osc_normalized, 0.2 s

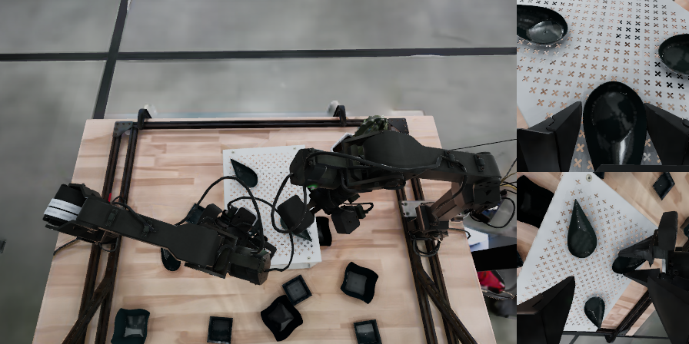R -16 -74 292, -8 38 -92, -55 75 36, 60. L -19 36 172, 52 -38 -77, -58 -82 1, 49. Camera -191 22 914, 39 -1 -92, -2 -100 0

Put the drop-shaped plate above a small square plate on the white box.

[0.000, 0.000, 0.000, 0.000, 0.000, 0.000, -0.54, 0.006, 0.000, -0.020, 0.000, 0.000, 0.000, 0.87]
